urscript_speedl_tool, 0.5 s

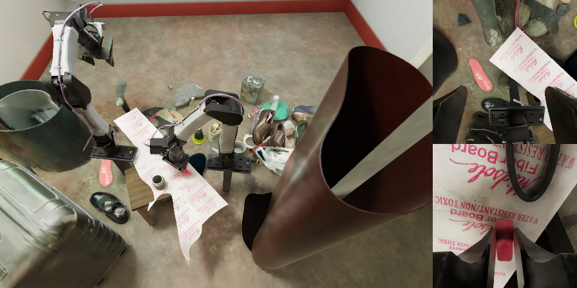R -161 960 487, -14 99 6, 53 2 85, 19. L -507 650 858, 6 88 47, 99 -1 -12, 87. Camera 1264, 0 84 55, 100 0 0

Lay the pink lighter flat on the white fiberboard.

speedl(in_tool([-0.001, 0.000, 0.000, -0.01, 0.00, 0.01]), a=5) # right
rq_move(255) # right
speedl(in_tool([0.000, 0.000, 0.000, 0.00, 0.00, 0.00]), a=5) # left
rq_move(0) # left
